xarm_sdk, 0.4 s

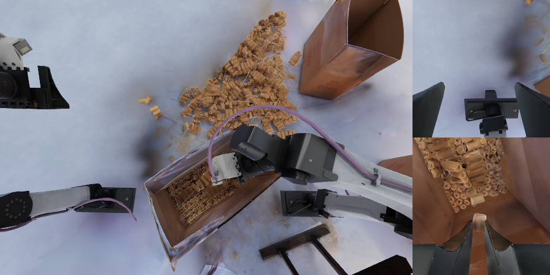R 122 -99 299, -3 42 -91, 96 27 9, 14. L 272 457 413, 46 -2 -89, -3 -100 0, 87. Camera 53 6 830, 28 1 -96, 2 -100 -1
right.set_servo_cartesian([122.5, -98.8, 298.7, 174.2, -24.4, 108.0])
right.set_gripper_position(137)
left.set_servo_cartesian([271.6, 457.3, 412.5, 179.7, -27.2, -1.4])
left.set_gripper_position(849)

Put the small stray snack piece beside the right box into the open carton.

right.set_servo_cartesian([127.2, -88.5, 232.0, 173.6, -18.9, 114.7])
right.set_gripper_position(110)
left.set_servo_cartesian([271.7, 457.0, 412.5, 179.7, -27.2, -1.4])
left.set_gripper_position(850)
